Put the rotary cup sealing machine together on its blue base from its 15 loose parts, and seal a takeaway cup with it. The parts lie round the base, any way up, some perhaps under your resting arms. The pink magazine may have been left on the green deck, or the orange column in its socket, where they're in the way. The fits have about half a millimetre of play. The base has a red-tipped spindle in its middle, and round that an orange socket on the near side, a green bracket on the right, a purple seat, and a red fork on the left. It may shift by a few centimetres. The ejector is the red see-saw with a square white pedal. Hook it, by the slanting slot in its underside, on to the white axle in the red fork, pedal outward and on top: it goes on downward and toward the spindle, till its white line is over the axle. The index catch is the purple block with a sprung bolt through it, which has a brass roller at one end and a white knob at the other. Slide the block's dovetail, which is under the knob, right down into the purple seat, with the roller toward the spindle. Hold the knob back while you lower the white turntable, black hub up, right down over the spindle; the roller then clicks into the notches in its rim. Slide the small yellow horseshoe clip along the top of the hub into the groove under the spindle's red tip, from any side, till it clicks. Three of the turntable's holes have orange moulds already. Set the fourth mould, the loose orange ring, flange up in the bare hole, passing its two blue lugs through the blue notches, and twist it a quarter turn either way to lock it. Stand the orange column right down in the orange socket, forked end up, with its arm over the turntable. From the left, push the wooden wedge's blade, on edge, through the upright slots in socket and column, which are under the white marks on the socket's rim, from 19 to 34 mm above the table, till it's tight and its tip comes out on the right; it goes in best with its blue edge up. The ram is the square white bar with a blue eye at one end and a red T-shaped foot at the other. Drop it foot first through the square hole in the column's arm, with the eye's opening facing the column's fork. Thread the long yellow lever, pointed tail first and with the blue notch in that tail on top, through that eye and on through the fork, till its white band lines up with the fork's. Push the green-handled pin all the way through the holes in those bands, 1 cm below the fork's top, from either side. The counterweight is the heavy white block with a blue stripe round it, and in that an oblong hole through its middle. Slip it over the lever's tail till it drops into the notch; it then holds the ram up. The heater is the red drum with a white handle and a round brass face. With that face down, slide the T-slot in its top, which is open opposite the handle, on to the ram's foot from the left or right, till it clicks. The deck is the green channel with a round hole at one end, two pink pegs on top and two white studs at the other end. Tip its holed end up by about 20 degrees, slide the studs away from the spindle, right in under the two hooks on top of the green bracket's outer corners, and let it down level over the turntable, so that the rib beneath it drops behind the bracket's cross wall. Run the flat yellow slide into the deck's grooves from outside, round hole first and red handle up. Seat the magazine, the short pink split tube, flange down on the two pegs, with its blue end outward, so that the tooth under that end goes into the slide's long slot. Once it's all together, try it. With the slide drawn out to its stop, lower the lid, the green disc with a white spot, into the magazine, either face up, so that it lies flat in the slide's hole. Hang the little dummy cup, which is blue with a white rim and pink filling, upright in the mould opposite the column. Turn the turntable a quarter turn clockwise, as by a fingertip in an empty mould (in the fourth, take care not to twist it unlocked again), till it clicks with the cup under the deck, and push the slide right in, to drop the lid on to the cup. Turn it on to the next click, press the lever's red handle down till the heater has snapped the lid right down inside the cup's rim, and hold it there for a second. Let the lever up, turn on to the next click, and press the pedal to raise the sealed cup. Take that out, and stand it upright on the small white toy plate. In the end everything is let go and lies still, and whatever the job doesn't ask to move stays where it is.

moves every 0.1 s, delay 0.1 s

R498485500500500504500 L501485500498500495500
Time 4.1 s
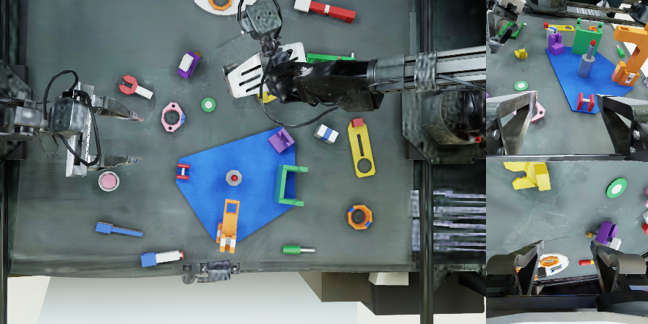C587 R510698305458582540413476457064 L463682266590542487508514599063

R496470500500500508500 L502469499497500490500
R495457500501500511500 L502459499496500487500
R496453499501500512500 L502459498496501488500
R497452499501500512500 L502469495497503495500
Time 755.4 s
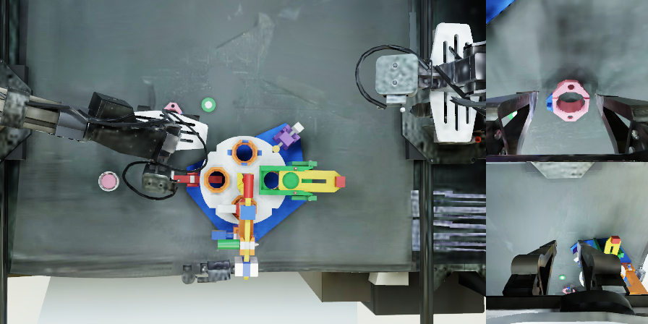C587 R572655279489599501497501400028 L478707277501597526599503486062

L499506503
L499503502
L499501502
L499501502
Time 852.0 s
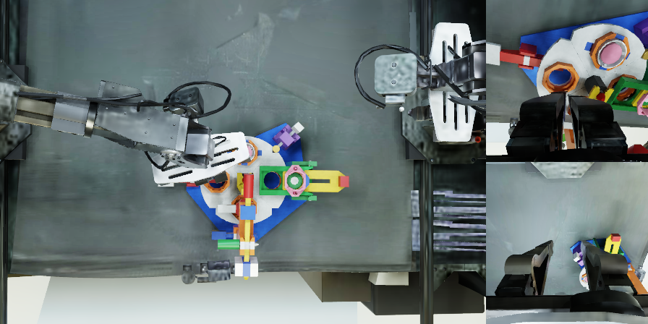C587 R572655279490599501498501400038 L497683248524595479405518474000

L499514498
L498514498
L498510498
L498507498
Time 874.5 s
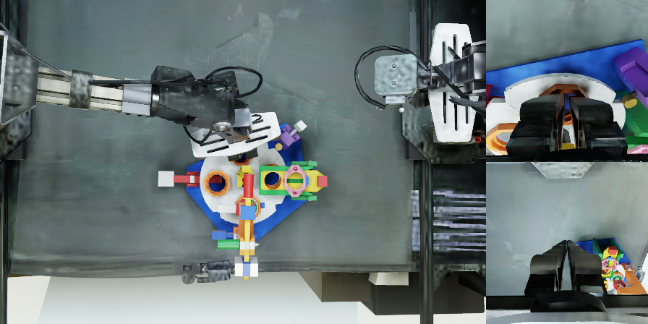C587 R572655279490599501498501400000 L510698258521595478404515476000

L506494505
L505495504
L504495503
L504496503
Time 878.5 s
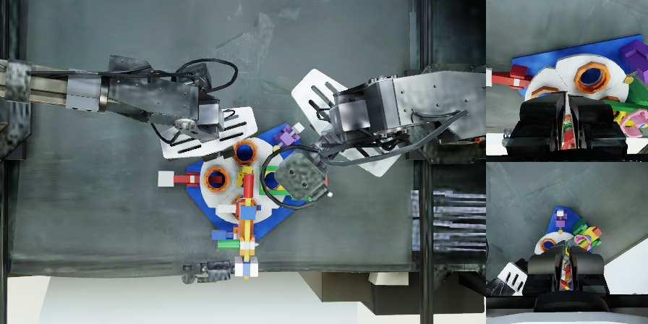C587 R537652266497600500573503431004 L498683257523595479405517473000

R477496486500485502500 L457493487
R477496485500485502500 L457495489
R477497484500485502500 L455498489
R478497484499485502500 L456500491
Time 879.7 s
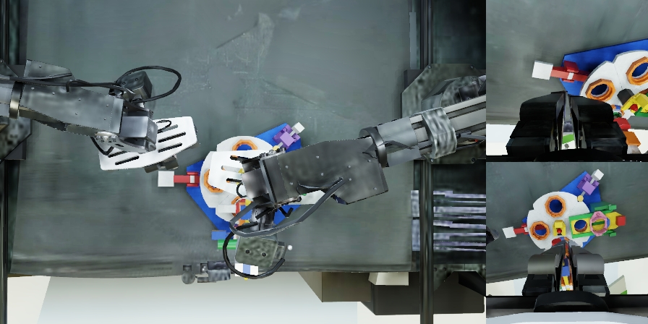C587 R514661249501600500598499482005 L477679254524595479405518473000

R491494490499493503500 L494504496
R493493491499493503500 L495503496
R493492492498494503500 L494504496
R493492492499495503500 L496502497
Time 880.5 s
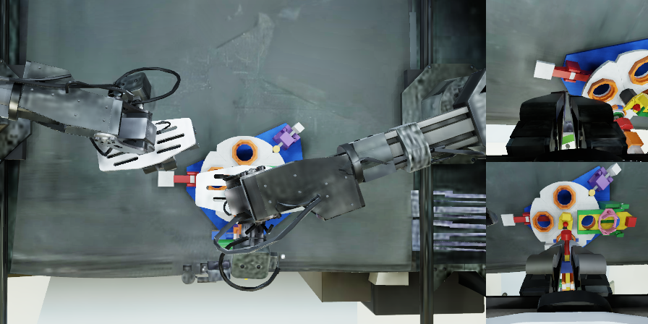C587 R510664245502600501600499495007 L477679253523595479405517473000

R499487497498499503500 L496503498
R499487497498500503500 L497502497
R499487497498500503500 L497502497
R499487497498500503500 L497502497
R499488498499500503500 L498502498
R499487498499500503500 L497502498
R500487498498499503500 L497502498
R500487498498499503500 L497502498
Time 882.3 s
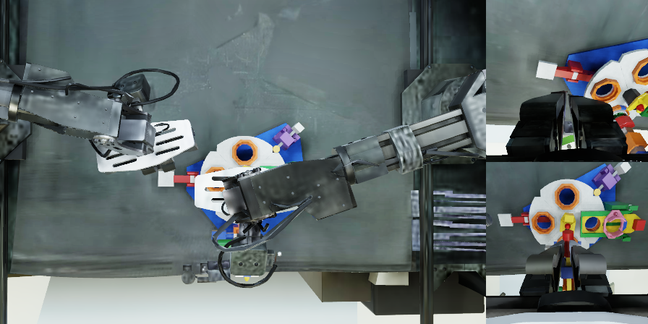C587 R509670245501600501600499496007 L476680253523595479405517474000

R502502499
R501498499
R501498499
R502501499
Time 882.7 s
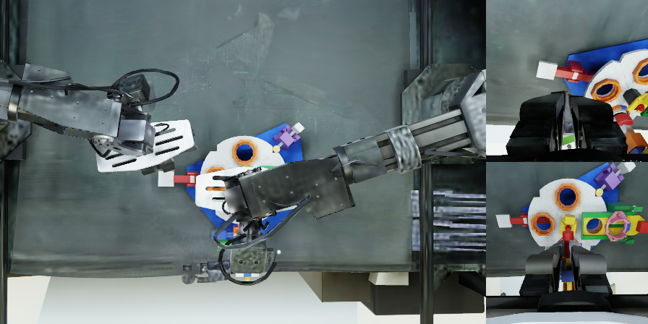C587 R509672245500600500600500496007 L476680253523595479405517474000

R501501499
R502504499
R502506499
R502507499
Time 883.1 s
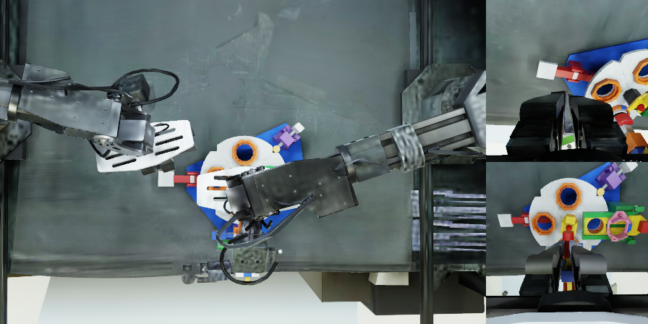C587 R509672245498600500600502496007 L476680253523595479405517474000

R502506499
R502506499
R502506499
R503506499
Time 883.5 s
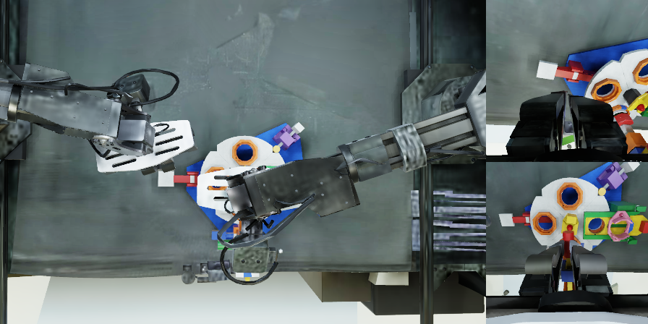C587 R509672245497600499600503496008 L476680253523595479405517474000

R503506499
R503506499
R503505499
R503506499
R503506499
R503505499
R503506499
R503506499
R503506499
R503508499
R503510499
R503510499
R503511499
R503511499
R503510499
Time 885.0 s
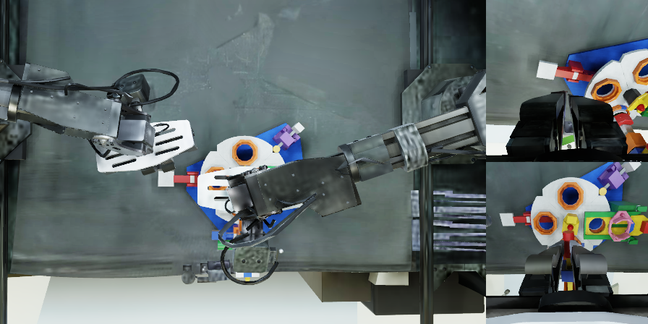C587 R509672245496600499600504496008 L476680253523595479405517474000

R503510499
R503510500
R503510500
R503510500
R503510499
R503510500
R503510499
R503510499
R503510500
R503510499
R503510499
R503510499
R503510499
R503510499
R503510499
R503510499
R503510499
R504495499
R503480499
R503481498
R504470500499502500500
R505460501498504502500
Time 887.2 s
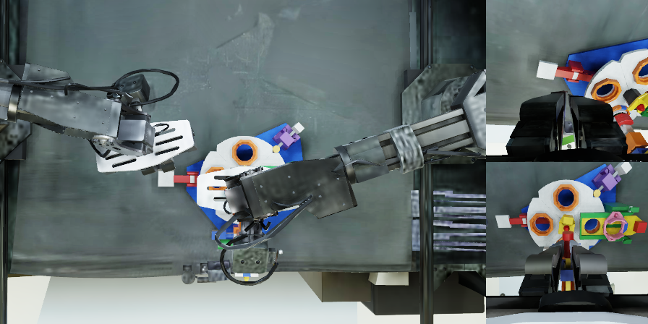C587 R510671245501600501600499496008 L476680253523595479405517474000

R511457508498510503500
R517457514498516505500
R522460521497520506500
R527467525498522505500
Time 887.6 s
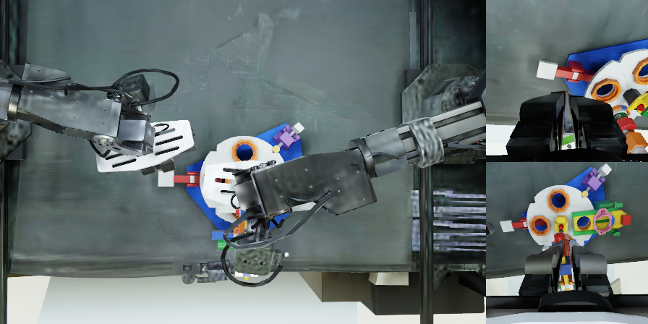C587 R515660249500600500598500481008 L476680253523595479405517474000

R527474523498520504500 L514504497
R525478519498518503500 L529507493
R523481517498516503500 L539509490
R523483516498516503500 L541512489
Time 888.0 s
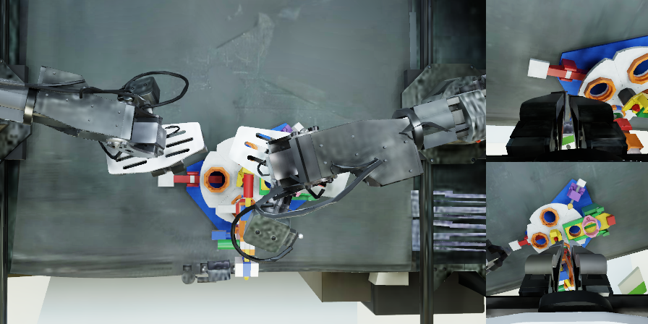C587 R522656255498600500592502462008 L481682252522595479405517474000

R524484515498516503500 L541514488
R524485515498516503500 L541515488
R528486517498519503500 L527509491
R532487519498521503500 L513504496
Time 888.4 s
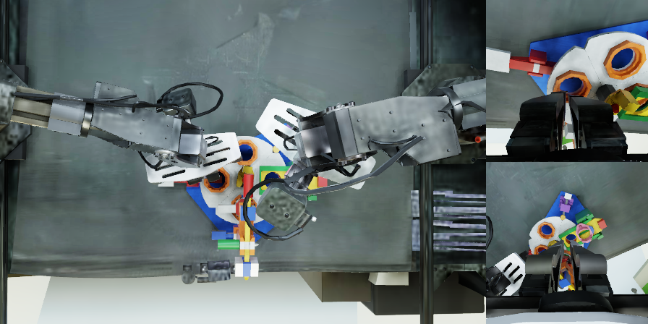C587 R529653261497600500583502445008 L494686248522595479405516474000

R534488519498523504500 L505499498
R534490518498523504500 L503499499
R535493517498523503500 L503499499
R535495517498523503500 L503499499
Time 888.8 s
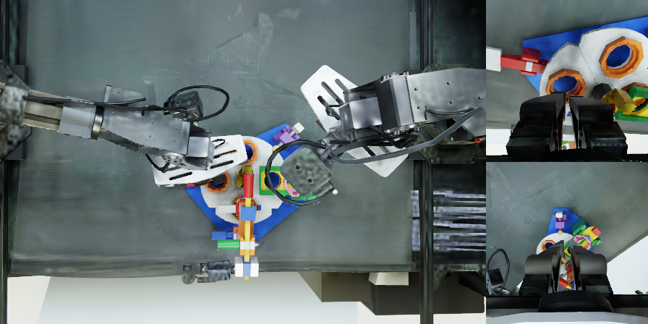C587 R541650267495600500565503424008 L496687248522595479405516474000

R535497515498523503500 L503499499
R535499514498523503500 L503499499
R534502513498523503500 L502498499
R534504512498523503500
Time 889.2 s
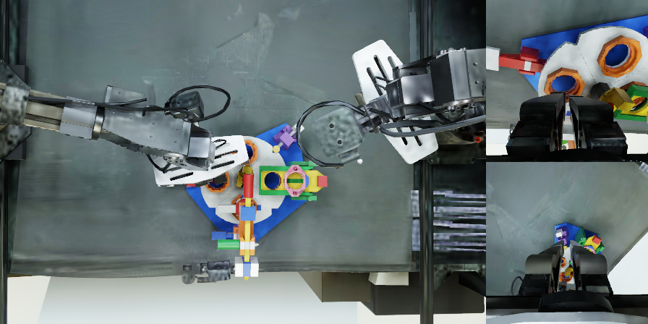C587 R553650273493600501542503409008 L496687247523595479405517474000

R522503508499515502500
R519503506499513502500
R519504506499514501500
R519504507499515502500
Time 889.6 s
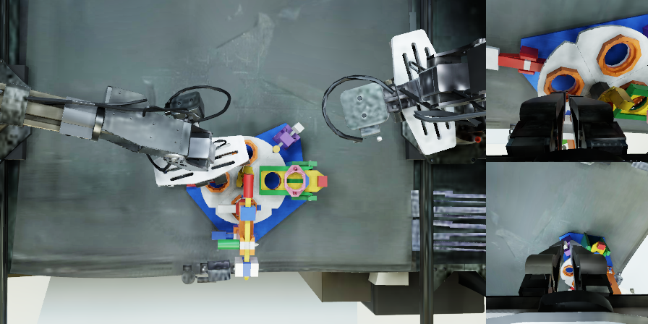C587 R562651276492600501523503403008 L496687247523595479405517474000

R512503505499510502500
R510503504499508501500
R510503503499508501500
R510503503499508501500
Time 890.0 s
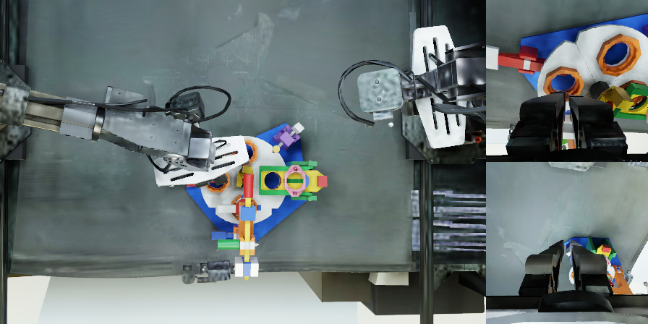C587 R567653278491600501511502401008 L496687247523595479405517474000

R509503502499508501500
R508503502499507501500
R507503502499507501500
R507502502499507501500
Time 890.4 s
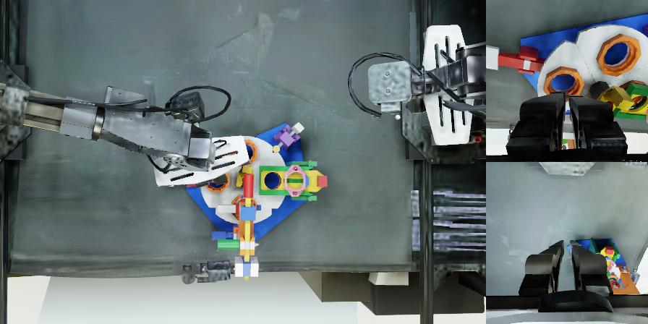C587 R571654279490600501503502400008 L496687247523595479405517474000

R505501502499505501500
R503500501499503501500
hold
hold
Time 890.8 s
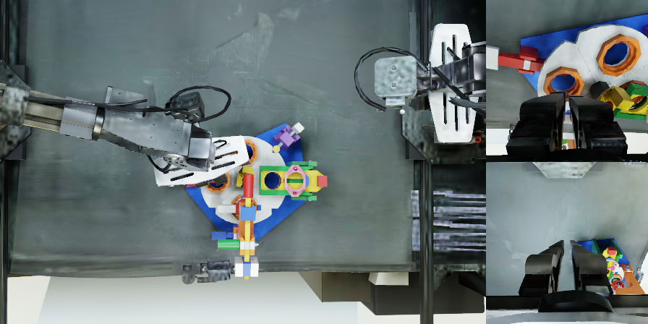C587 R572655279490599501500501400008 L496687247523595479405517474000

hold
hold
hold
hold
hold
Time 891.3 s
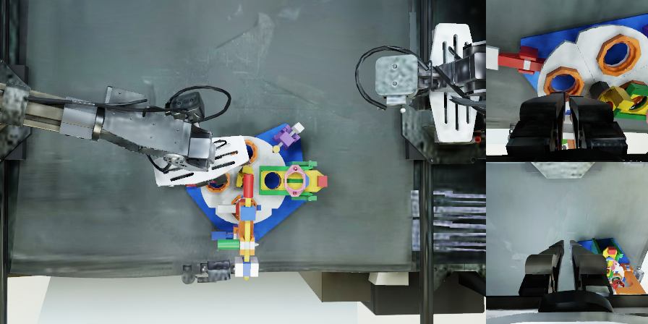C587 R572655279490599501499501400008 L496687247523595479405517474000

hold
L500510500
L501519500
L499525501
L497527503
L498519508
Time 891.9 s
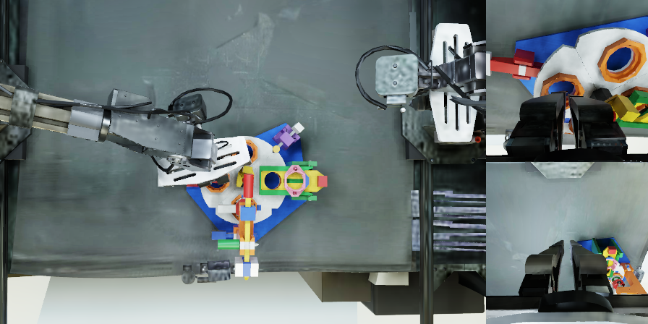C587 R572655279489599501498501400008 L497692247524595479405518474000

L498514513
L502508520
L505506524
L508505524
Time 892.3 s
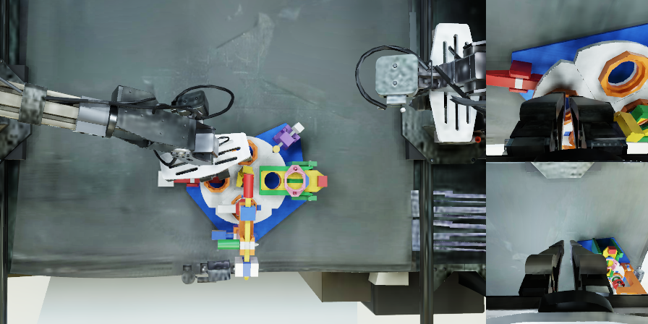C587 R572655279489599501498501400008 L498695250523595478405517475000

L513504527
L518504530
L521502529500497500500
L514500516
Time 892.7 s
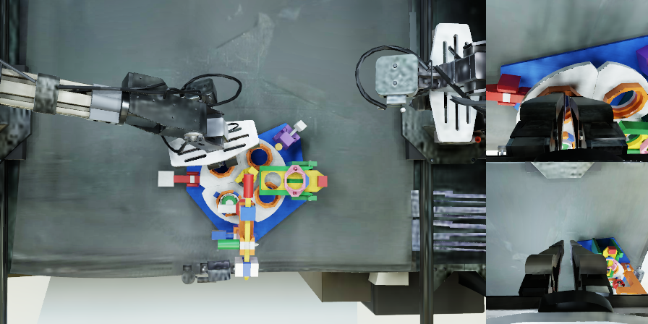C587 R572655279489599501498501400008 L502696256522595478405517474000

L512499509
L513499507
L514500507
L510498508
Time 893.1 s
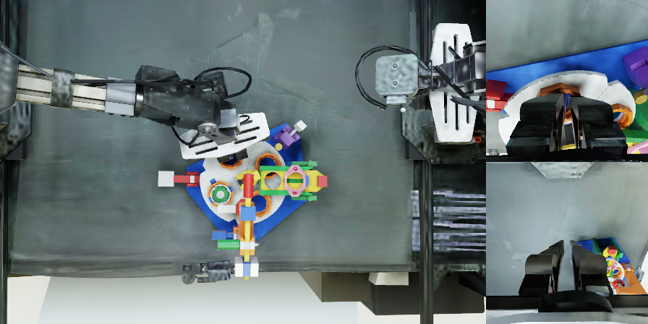C587 R572655279489599501498501400008 L507696258522595478405516474000

L508498506
L509498504
L510499504
L510498504
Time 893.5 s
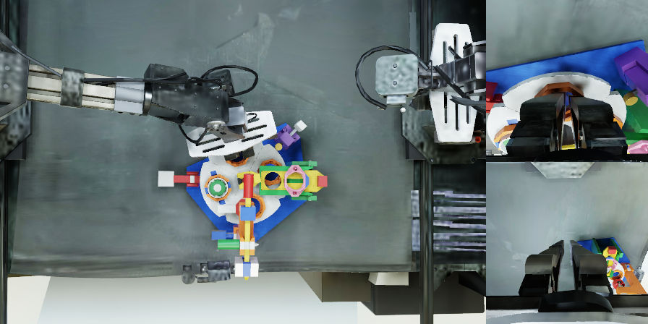C587 R572655279489599501498501400008 L509696258522595478405516474000

L510498503
L508498504
L505498504
L503498504
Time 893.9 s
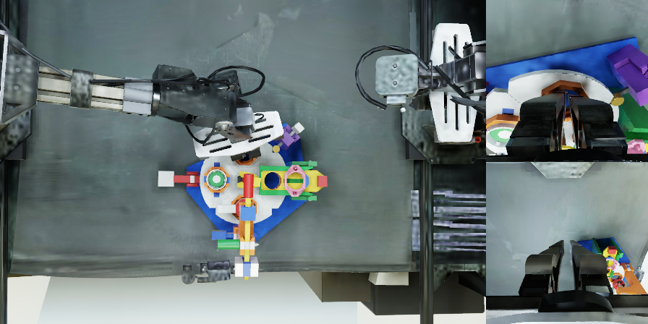C587 R572655279489599501498501400008 L511696258522595478405516475000

L502498504
L502498504
L502499504
L502498504
L501498504
L501497504
L501498504
L501498504
L501498504
L501497503
L501498502
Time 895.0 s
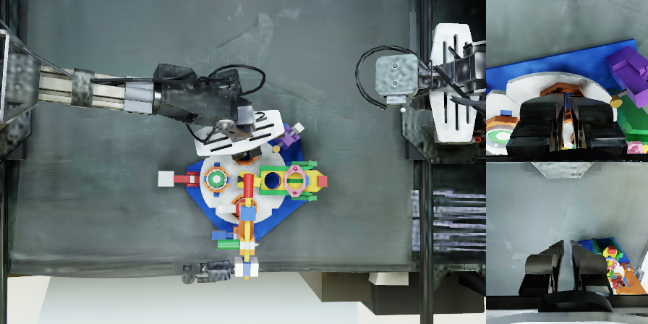C587 R572655279489599501498501400008 L512696259522595478405516474000

hold
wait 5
L496486500
L492473501
L493470501
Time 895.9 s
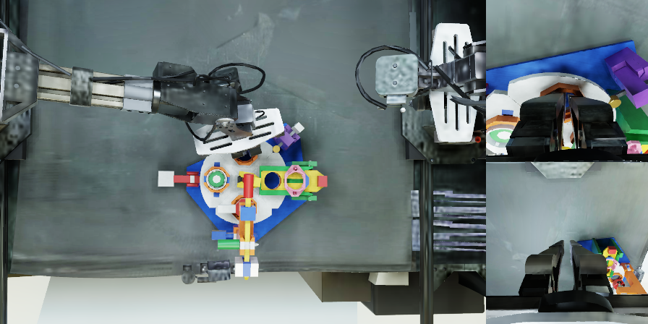C587 R572655279489599501498501400008 L511695259522595478405516474000

L495475500
L498485500
L499490500
L498494499
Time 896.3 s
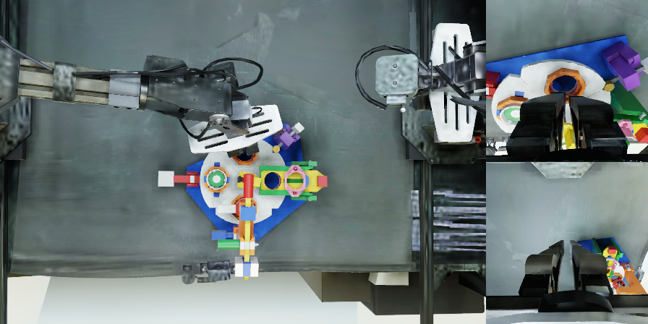C587 R572655279489599501498501400008 L509688260522595478405516475000

L497495498499499499500
R486495498500500500506 L490496493498498498500
R472490495500500500506 L483498489496497499500
R462485493 L478499485495497499500
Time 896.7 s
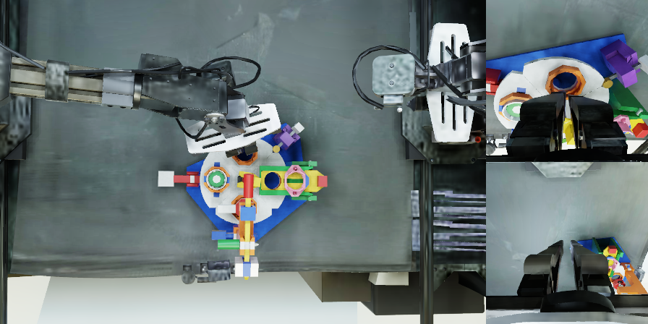C587 R570654279490600501498501400011 L508686259524594478405518473000

R458485490501500501508 L471501482494496499500
R458486489500500501508 L463501478493496499500
R458488488500499501505 L460502477492495499500
R458489488500499502508 L457504479492494499500
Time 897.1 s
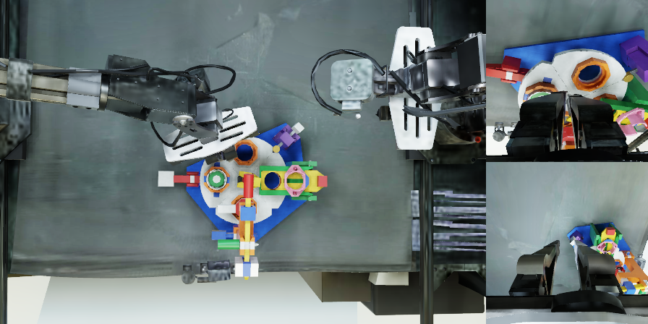C587 R555650276492600501497501400020 L498685254529592472408518465000

R458491486500499502507 L456507482493494500500
R459491486 L455509483493494500500
R459494486500500502508 L456512486494494500500
R459495485500500503508 L458515489494493501500
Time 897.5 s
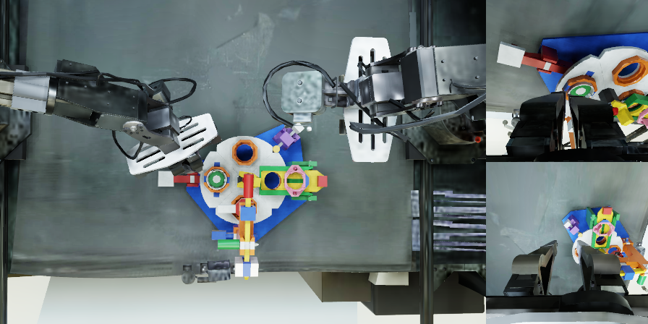C587 R542650272492600501497501400029 L486685250533589468411518457000

R460495484500499503500 L459517491495493501500
R460497482500499503507 L467524493496495502500
R461500481500499503507 L476531494498497502500
R462500481 L482535496499498503500
